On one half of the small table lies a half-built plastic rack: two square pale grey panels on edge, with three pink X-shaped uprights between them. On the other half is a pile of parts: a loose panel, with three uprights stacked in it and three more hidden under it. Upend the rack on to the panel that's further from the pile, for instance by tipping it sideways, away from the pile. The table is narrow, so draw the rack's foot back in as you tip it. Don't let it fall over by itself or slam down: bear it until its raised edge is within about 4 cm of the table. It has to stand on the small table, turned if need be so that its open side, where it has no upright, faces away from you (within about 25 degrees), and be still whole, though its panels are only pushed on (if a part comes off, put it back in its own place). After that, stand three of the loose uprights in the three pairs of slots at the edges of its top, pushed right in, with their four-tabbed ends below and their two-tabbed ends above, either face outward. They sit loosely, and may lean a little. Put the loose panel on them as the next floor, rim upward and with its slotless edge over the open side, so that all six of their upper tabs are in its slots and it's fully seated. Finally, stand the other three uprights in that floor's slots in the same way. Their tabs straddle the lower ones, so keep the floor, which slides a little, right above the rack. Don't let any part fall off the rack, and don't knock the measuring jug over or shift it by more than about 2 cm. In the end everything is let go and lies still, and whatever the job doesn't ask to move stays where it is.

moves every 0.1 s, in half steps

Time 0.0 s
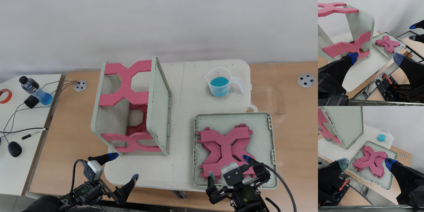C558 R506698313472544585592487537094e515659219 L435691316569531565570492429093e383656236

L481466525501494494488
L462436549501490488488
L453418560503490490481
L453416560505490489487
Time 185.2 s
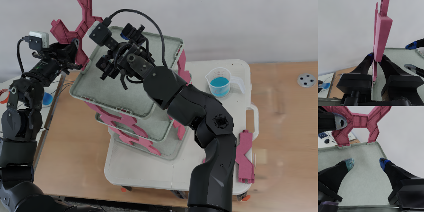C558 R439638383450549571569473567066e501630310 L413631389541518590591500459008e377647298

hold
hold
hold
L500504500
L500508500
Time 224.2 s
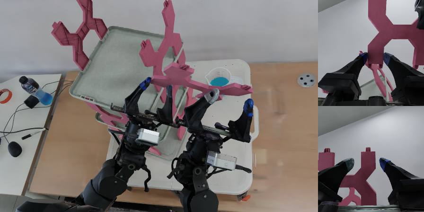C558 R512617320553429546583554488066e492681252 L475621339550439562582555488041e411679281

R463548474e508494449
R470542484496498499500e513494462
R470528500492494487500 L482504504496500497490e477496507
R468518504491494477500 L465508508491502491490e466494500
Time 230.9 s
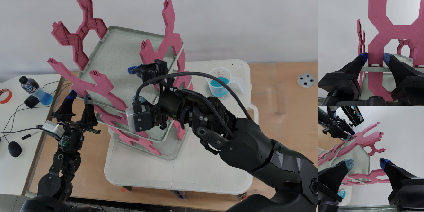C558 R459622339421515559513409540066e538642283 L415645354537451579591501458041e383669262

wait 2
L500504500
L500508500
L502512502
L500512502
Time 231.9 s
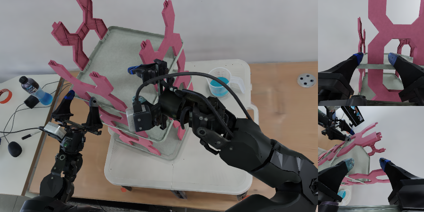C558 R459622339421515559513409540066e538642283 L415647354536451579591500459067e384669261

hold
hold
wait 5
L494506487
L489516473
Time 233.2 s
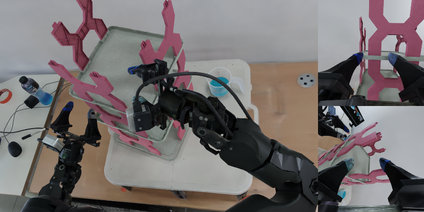C558 R459622339421515559513409540066e538642283 L412651347536451580591499458067e383667255

L490512481
L492510485
L492510487
L493510489
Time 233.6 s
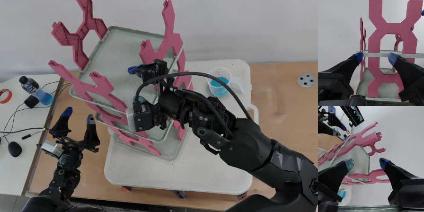C558 R459622339421515559513409540066e538642283 L411653344536451579591499458067e382666253

L493508489
L491510489
L493508493
L494504497
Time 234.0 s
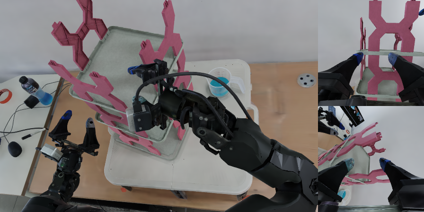C558 R459622339421515559513409540066e538642283 L410654342536451579591499458067e382666251

L496502499
hold
hold
hold
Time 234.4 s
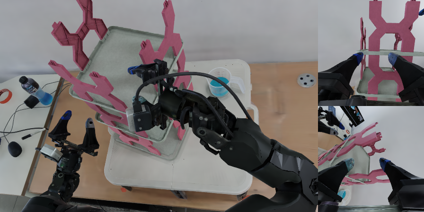C558 R459622339421515559513409540066e538642283 L410654342536451579591499458067e382666251

hold
hold
hold
hold
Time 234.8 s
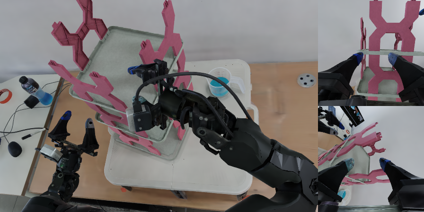C558 R459622339421515559513409540066e538642283 L410654342536451579591499458067e382666251

hold
hold
hold
hold
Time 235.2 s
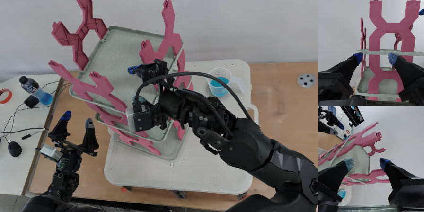C558 R459622339421515559513409540066e538642283 L410654342536451579591499458067e382666251

done
